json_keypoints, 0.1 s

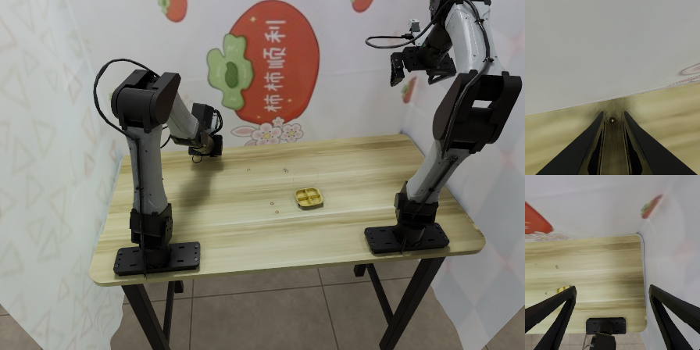R 268 -357 312, 46 0 -89, -1 -100 -1, 98. L 417 188 22, 69 -13 -71, -17 -99 1, 26. Camera -529 105 724, 75 -7 -66, -10 -100 0
{"right": {"points": [212.8, -357.0, 418.3, 268.7, -298.0, 312.0, 267.2, -416.2, 311.4]}, "left": {"points": [334.2, 202.8, 107.2, 413.6, 164.9, 22.3, 421.4, 210.5, 21.8]}}

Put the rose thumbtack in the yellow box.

{"right": {"points": [212.8, -357.0, 418.4, 268.8, -298.0, 312.1, 267.3, -416.2, 311.5]}, "left": {"points": [334.2, 203.1, 98.0, 411.1, 165.9, 10.6, 418.9, 212.2, 10.4]}}
